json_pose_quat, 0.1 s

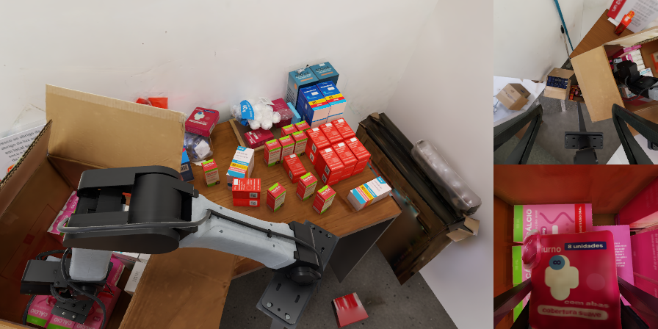R 406 38 73, 45 14 -88, 31 -95 0, 84. L 268 277 491, 45 1 -89, 3 -100 0, 98. Camera -21 -11 831, 32 -49 -81, -84 -54 -1
{"right": {"position": [0.406, 0.038, 0.073], "rotation": [0.037, -0.958, -0.151, -0.241], "gripper": 0.084}, "left": {"position": [0.268, 0.277, 0.491], "rotation": [0.003, -0.973, -0.013, -0.231], "gripper": 0.098}}

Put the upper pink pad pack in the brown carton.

{"right": {"position": [0.408, 0.044, 0.072], "rotation": [0.052, -0.958, -0.151, -0.239], "gripper": 0.079}, "left": {"position": [0.268, 0.277, 0.492]}}
